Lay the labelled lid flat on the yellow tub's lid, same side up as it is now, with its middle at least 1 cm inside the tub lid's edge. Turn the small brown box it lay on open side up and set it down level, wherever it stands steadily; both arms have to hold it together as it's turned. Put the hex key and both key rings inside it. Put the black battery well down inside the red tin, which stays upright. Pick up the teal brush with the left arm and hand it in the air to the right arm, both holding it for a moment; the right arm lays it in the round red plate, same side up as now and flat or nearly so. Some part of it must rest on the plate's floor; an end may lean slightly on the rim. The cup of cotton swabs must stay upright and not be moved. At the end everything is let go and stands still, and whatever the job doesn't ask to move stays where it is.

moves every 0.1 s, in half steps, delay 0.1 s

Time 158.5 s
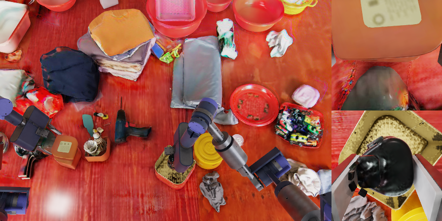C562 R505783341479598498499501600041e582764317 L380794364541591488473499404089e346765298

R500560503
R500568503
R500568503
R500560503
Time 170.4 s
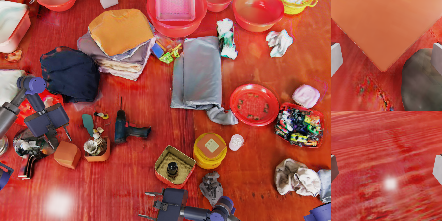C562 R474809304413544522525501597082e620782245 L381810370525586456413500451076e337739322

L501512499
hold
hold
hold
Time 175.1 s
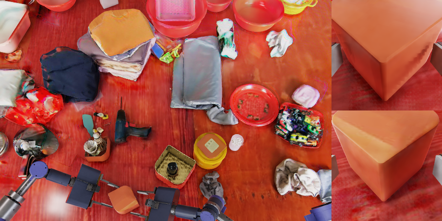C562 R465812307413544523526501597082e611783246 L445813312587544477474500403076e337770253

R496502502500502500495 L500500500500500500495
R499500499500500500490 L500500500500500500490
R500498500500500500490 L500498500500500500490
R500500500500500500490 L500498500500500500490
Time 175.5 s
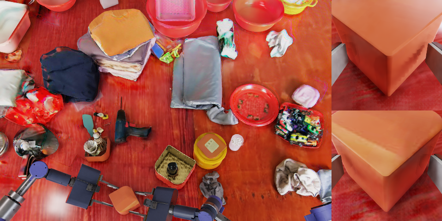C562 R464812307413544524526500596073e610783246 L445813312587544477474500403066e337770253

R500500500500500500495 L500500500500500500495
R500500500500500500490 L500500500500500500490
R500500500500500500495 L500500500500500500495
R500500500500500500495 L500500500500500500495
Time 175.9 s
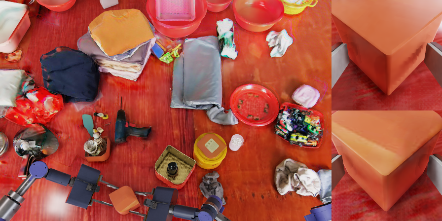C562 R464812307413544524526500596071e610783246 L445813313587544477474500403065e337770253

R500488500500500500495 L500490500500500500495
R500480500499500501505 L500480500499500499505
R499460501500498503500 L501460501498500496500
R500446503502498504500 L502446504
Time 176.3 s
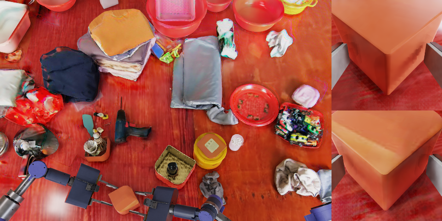C562 R464808307413544523526501597070e610783246 L444809312587543477475500403064e337770253

R502456504502500504500 L502456504498498496500
R502470504502500504500 L501470501500498494500
R500486503 L500486500
R499496501499500501505 L500496500
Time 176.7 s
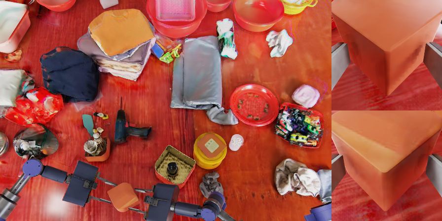C562 R465802308412541523526500597070e610783246 L445803313589541478476500403063e336769253

hold
L501498499500500500505
hold
hold
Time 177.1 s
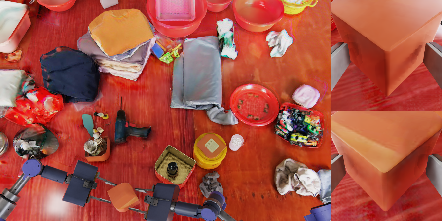C562 R465802308412541523525501597070e610783247 L445802313589541478476500403063e335769253

hold
R501486501500500503500 L500486503500500497500
R500474503500500506500 L502474504498500496500
R501448511499498516500 L503448508492498488500
R502424518498498523500 L505424513488498481500
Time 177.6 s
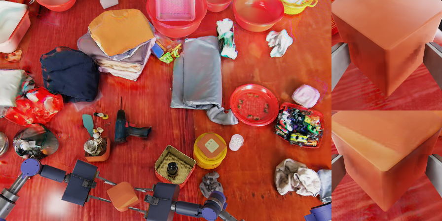C562 R465796309409536522525502597069e612783250 L445797314590537478476498403063e336770254

R505414527491498530500 L508412521478494477500
R507410531483498536500 L510408525470492473500
R509412541471498538500 L513410531456488477500e530518509
R509418543458498537505 L514412535445486480500e531518507
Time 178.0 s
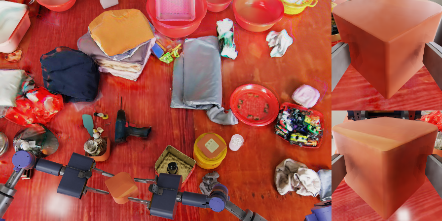C562 R466776315403514518521522595068e618783260 L446779319596516478481479404062e338771256

R509432546445500531500e497500527 L513424536439486487500
R509444543436500526500e477504498 L512438535432486495500
R509460541433498520500 L510458534431488502500
R509478535431496516500 L510476528431490505505
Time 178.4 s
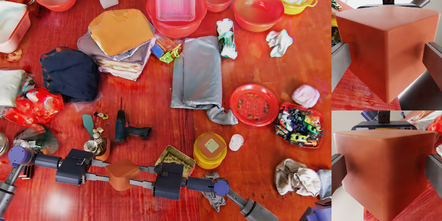C562 R468764325401502515512566575067e618783266 L449766327599502485490435425062e340772258

R507490528431498513500 L507488522431492507500e496498507
R504498520431498510500 L505496515431496507500e496498510
R502500510431498507500e472504483 L503498508431498507500
R500500503431498507500e469504475 L502498504431500507500
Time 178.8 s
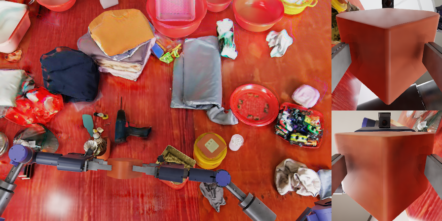C562 R470763330401501513505595530067e614784265 L450764331599501489497405469061e337770260

R499500499431500510500 L500500500431502507500
R499502499430500509500 L500500500430500509500
R499502499430500509505 L500500497430500509500e486490506
R500500497431500507500 L499500499432500509500e492494506
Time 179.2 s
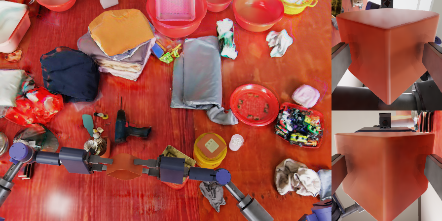C562 R470764330401501513498597477067e609784260 L450764331599501489503403522061e332767263

R498500496430500509500 L500500497431502507500
R498500496431500510500e464500465 L500500497431502507500
R497508486431504507500e462498447 L498508490431500510500
R493514478429506506500 L495516482431500513500
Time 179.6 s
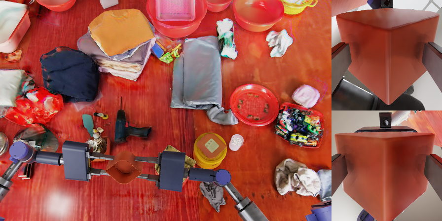C562 R469765328401502514492572431066e604784253 L450764330599501488509428569061e328764264

R493530466429510503500 L492532473432500519500
R493540461428514499500 L490542469433500523500e469474496
R491556454433514493500 L488560462439502528500e470472500
R489570452437514489500e456474409 L488572459445504534500
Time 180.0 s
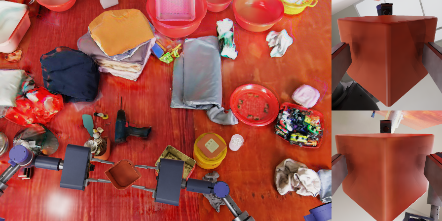C562 R468774320402511519484526405066e598781238 L448773324598510486517473595060e320757265

R489578452448514480500e454472420 L487582461461504540505
R492582455459512471505 L486586462477504544500
R494580465474508469500 L489582471491504540505
R496578472487506469505 L489576479502504534500e494490519
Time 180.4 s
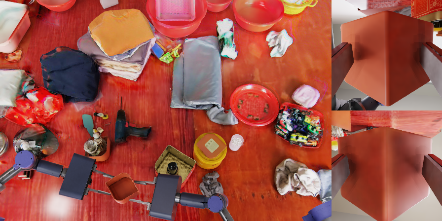C562 R466792310409536520478499402062e590777226 L445791316591536479523499597056e315751270

R495552482492504479500e493498496 L494554486504504522505e503500508
R495530490497502489505e512508514 L497534492503502511500
R500514497 L500514497
hold
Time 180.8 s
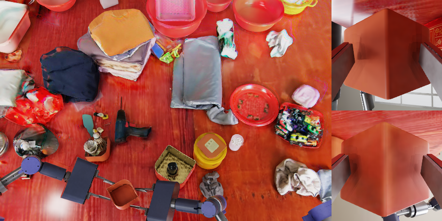C562 R466800308414546521476499403061e588776224 L444799315586546478524500597055e314750272

hold
hold
R498512496498500496500 L500510497500502503500
R497524494498500493500 L500522494502502507500
R498540493498502493500e509506511 L498540493502502510500
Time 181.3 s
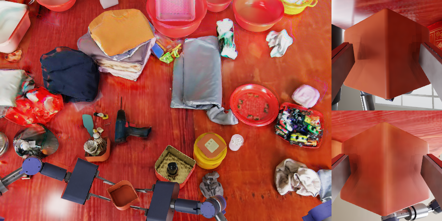C562 R466803308415549521476498403061e588776225 L444802314585549478525500597055e314750272

R497554492498502490500e515508513 L498556493502502510500
R497544494498500493500 L500546494502500507500
R499530499 L501530496500500503505
R499518499 L503518497e512516490
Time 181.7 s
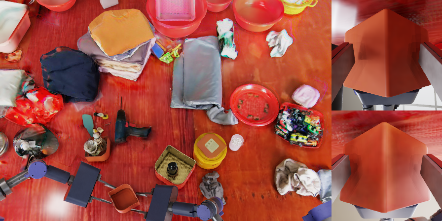C562 R466812306418553520475498403060e590777226 L443811313582554478526500597055e316751273

R499512499500500500500e518510519 L501514499e512516490
R499506499501500499523e521510522 L501508499500500500528
R499502499501500499523 L503502500500500500528
R500502500500500500509 L501502499500500500513
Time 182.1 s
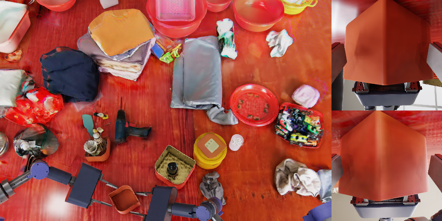C562 R465813306418553520475499403083e592778229 L444813313582553478526500596083e317753271

L500500500
hold
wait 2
R510490498 L490492502
R521482495 L480484507
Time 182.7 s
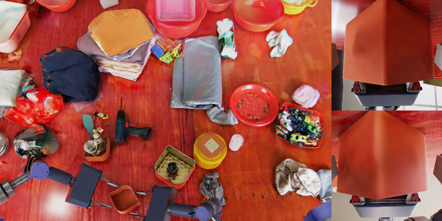C562 R465812306417552521475499403083e593778228 L444812313582553478526500597083e316752272

R535466491504496498500 L465468512503502503500
R543454491508494497500 L455456513506504505500
R532444497524480492500 L463444517518512519500
R520436502535466488500 L473438518530522530500
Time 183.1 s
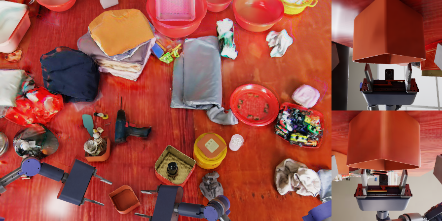C562 R472803304418553519482507402083e598779234 L436804315577559477530497595083e313747276

R512430511535448488500 L475436531533532532500e511482580
R510432512532436489500 L476440541530536533500e536498597
R510442528537444483500 L479454565536534535494
R505452537544456478500e462500636 L477468585540530539494
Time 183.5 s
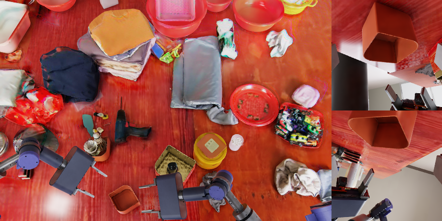C562 R476790307420559500524532408083e600784259 L430792323553582478555487582079e319746292

R501458544552464482500e468492606 L478476599546526539492
R499464545553466489500 L479480603547526537494
R499468545555466490495 L482484600546526536492e578510566
R501470547553466489495 L477484606547526537493e551486566
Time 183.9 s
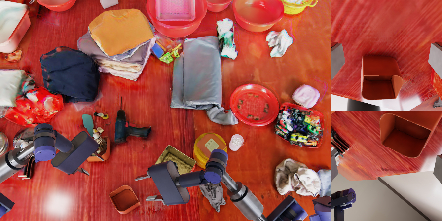C562 R475782316425566504550560437080e597782282 L425789344524597501575481563069e337753307

R501468547555466490500 L472488607543526536492
R499468545556468492500e500480562 L468494609537528536494
R499472548555466490500e499478561 L460500615533524532500
R496476545550464489500 L458506611530520527500e503488514
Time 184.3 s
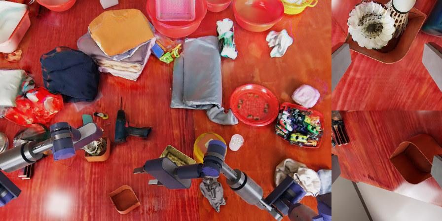C562 R475776325428568513565573481079e598777299 L418788367502596526590487541061e343748317

R496480545546462488495 L454512610527516524500e500498503
R497482548545458487495 L454522604521514522500
R498488550543454485500 L456520593518512519500
R495494550542454487500 L461514581516510515500
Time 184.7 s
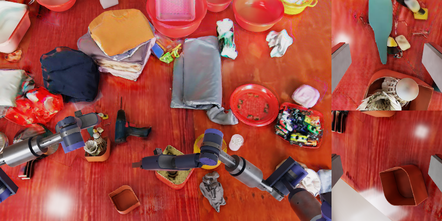C562 R474773335430570514571565529074e599769315 L409792389490590543596497529061e342745319

R494498551541454488500e505462554 L474510555510506509500
R494500551539454487500e501464547 L483506533506502505500e504508496
R494500548539454487500 L494502516e507512493
R494500548541452488500
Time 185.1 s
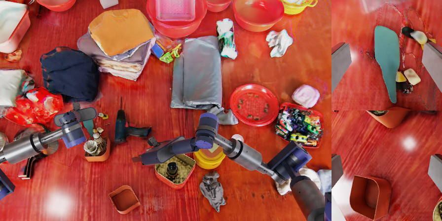C562 R473773345432572511557543570074e600760327 L405793398487587548597500526061e341744319

R492502550539452487500
R492502550539454487500e487470532
R494500546538458488500e482480516
R495502541534460490500
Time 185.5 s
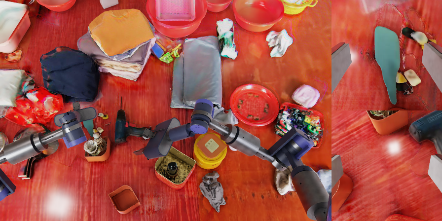C562 R472773356435575510531514594074e600753335 L405793398487587548597500526061e341745319

R494500530522472493500
R497500519513484495500e483502498
R499500507507492498500e485512489
Le504508496
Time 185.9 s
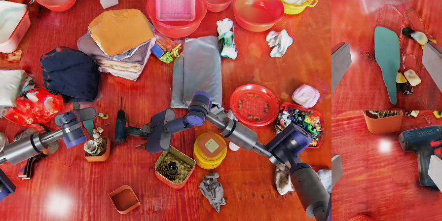C562 R471773361436576510516501599074e598751336 L405793398487587548597500526061e341745319

Le504508496
hold
hold
hold
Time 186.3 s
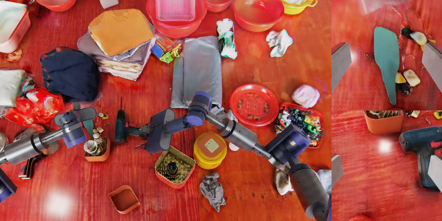C562 R471773361436576510516501599074e598751336 L405793398488587548597500526061e342746319

L501512499496500499500
L503522497491500498500
L503548494480498495500
L504570493471496493500
L505574494471496490500
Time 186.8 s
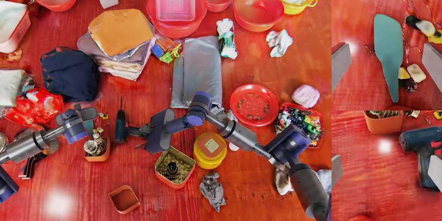C562 R471773361436576510516501599074e598751336 L405803397489593535596501527061e344747319

L505572494473496491500
L504562496484498496500e524520495
L504552498494500497500e518524486
L503544497
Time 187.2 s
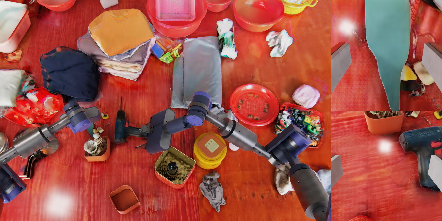C562 R471773361436576510516501599074e598751336 L406815396493597524596500529061e348749320

L499534499
L500518500
L500506500
hold
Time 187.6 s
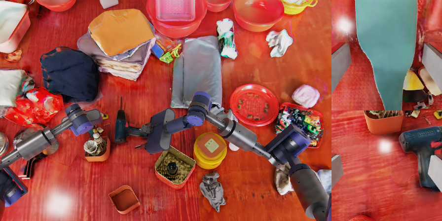C562 R471773361436576510516501599074e598751336 L406820396493597523596500529061e349751318

hold
L501500499500500500495
L500500500500500500495
L500500500500500500490
L501500499500500500490
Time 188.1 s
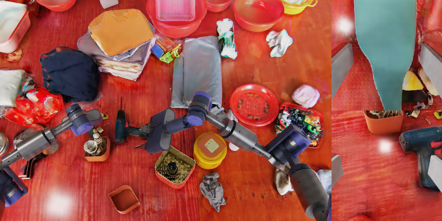C562 R471773361436576510516501599074e598751336 L406820396493597523596500529052e349751318

L500500500500500500490
L500500500500500500490
L500500500500500500490
L500500500500500500495
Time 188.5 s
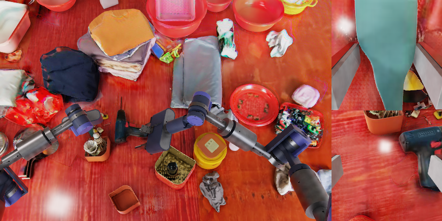C562 R471773361436576510516501599074e598751336 L406821396493597523596500529045e349751318

L500500500500500500495
L499490501500500500495
L500482503500500500505
L497462506
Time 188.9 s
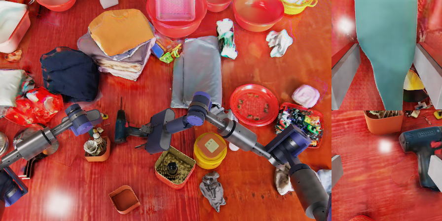C562 R471773361436576510516501599074e598751336 L406819396493597523596500529045e349750319

L498444509
L498438509
L498438509
L499454507
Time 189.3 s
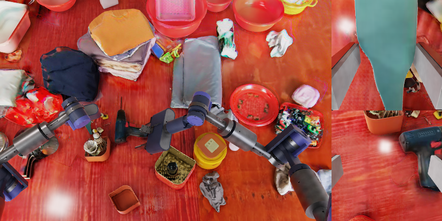C562 R471773361436576510516501599074e598751336 L405807398493597523596500529045e348748321

L500472506
L500488503
hold
hold
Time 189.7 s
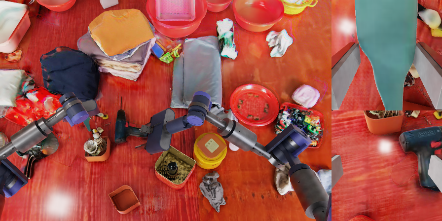C562 R471773361436576510516501599074e598751336 L405804398493597523596500529045e348746323

hold
L500488500
L500474500
L501456499500502500500
Re484516482 L504444498500506500500
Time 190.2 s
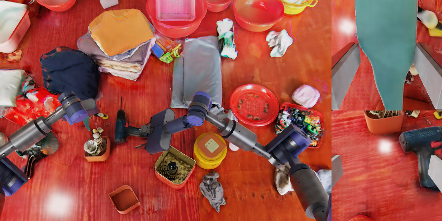C562 R471773361436576510516501599074e597752335 L405798398493597523596500528045e348744324

Re481520480 L517452491500526500500
L526464480500544500500
L533480473500554500500
L535490470500558500500
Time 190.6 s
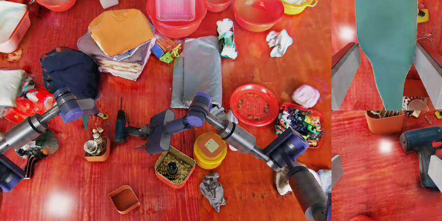C562 R471774360436576510516501599074e596754333 L410790394500597524600501499045e346742325

Re482516481 L537492469500560500500e488504489
Re481518480 L538492470500560500500e492506490
L538494470499560499500
L538492470500560497500
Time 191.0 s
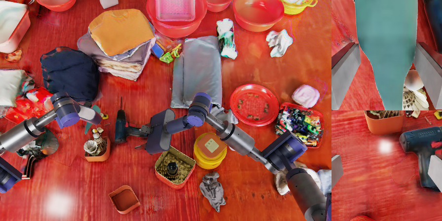C562 R471773360436576510516501599074e595756331 L419789388511597521589500454045e343741325

R496502502502500504500 L537492469501560499500
R490504502502500513500 L537492469500560500500
R489508503502500515500e510534463 L538492470500558500500
R489510503502500515500e508534461 L538490470500560500500e516502509
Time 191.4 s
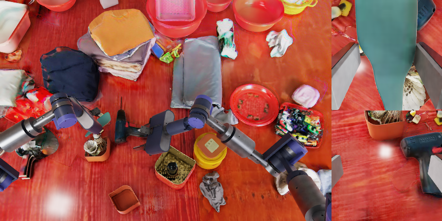C562 R469774360431571510515501599074e596758328 L427787381519597514558500419045e343739326

R494504500500502508500 L538492467500560500500e522504512
L542494465499560499500
L550494459500560500500
L560494452500558500500
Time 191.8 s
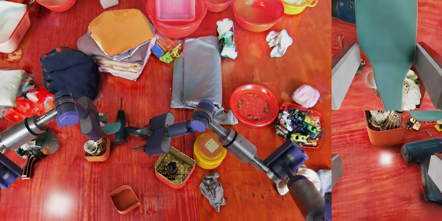C562 R468775360428569511516501599074e597762325 L436786374524597504516500401045e347738328

L560498452500548500500
L556498456500538500500
L538498470500526500500e536512508
L523500481500516500500e526512502
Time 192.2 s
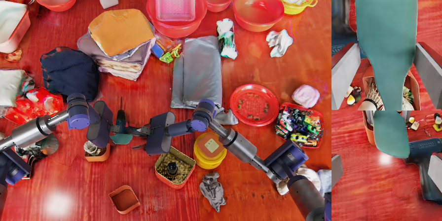C562 R468775361428569511517501599074e597762325 L447785365524597497486500401045e353738332

L511502491500506500500
hold
hold
hold
